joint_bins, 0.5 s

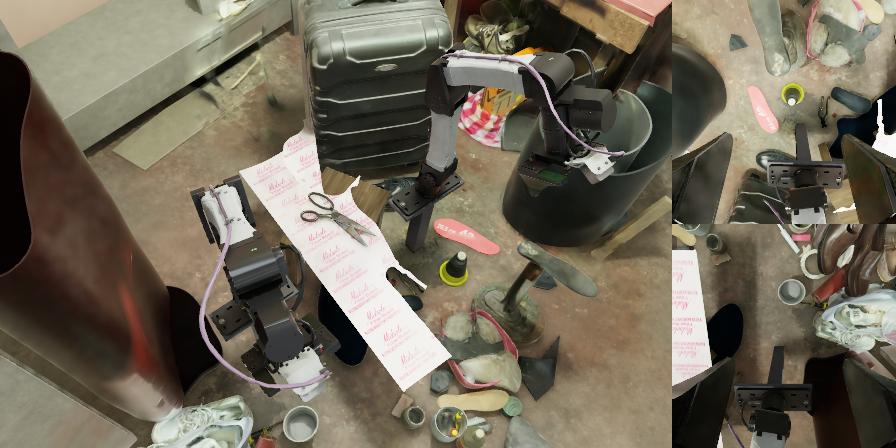R joints -12 85 109 -87 -6 -10, 274 -324 616, 48 1 -88, -1 -100 -2, 87. L joints 12 84 111 -87 5 11, 273 327 625, 50 2 -86, 0 -100 -3, 87. Camera 553 -438 1566, -42 31 -85, 59 80 0

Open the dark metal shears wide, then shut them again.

150 108 102 128 133 141 231 106 97 90 136 130 151 232
